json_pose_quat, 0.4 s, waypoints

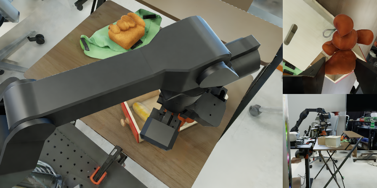R 422 -167 171, 11 13 -98, -96 -23 -14, 34. Camera 243 -241 610, 34 29 -90, 65 -76 0
{"arm": {"position": [0.422, -0.167, 0.171], "rotation": [0.088, -0.785, 0.613, -0.003], "gripper": 0.034}}

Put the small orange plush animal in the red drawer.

{"arm": {"position": [0.420, -0.090, 0.130], "rotation": [0.063, -0.791, 0.604, 0.080], "gripper": 0.023}}
